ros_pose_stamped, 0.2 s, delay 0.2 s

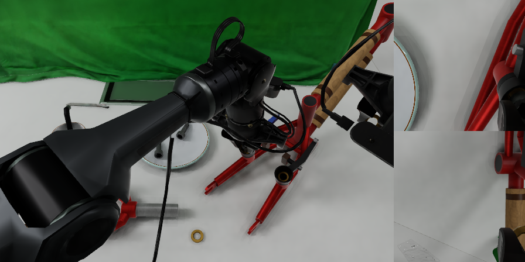R 323 -236 240, 44 -18 -88, 63 76 16, 23. L 382 -71 111, 22 -20 -95, -51 -86 6, 21. Camera 33 40 536, 67 -3 -75, 0 -100 3
right_pose: {position: {x: 0.3233, y: -0.2364, z: 0.2402}, orientation: {x: 0.344, y: 0.907, z: -0.006, w: 0.243}}
right_gripper: {position: 0.0234}
left_pose: {position: {x: 0.3816, y: -0.0715, z: 0.1115}, orientation: {x: 0.954, y: -0.260, z: 0.136, w: 0.068}}
left_gripper: {position: 0.0208}

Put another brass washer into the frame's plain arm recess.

right_pose: {position: {x: 0.3232, y: -0.2361, z: 0.2401}, orientation: {x: 0.344, y: 0.907, z: -0.006, w: 0.243}}
right_gripper: {position: 0.0183}
left_pose: {position: {x: 0.3784, y: -0.0747, z: 0.1004}, orientation: {x: 0.712, y: -0.686, z: 0.148, w: -0.013}}
left_gripper: {position: 0.0144}
